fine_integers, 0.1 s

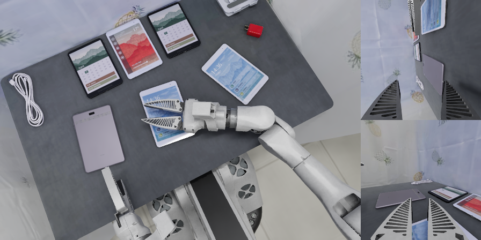R 361 78 64, 49 86 -14, 87 -50 0, 39. L 218 237 98, 95 9 -31, -31 8 -95, 106. Base. Camera 169 55 774, 18 -8 -98, -41 -91 0
36135,7759,6401,-17133,-9933,-14837,3880,21766,23668,9823,-14024,14158,-9149,10561,0,0,0

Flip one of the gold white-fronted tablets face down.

36131,7763,6389,-17138,-9951,-14815,4020,21701,23693,10283,-14025,14158,-9152,10795,-7,6,0
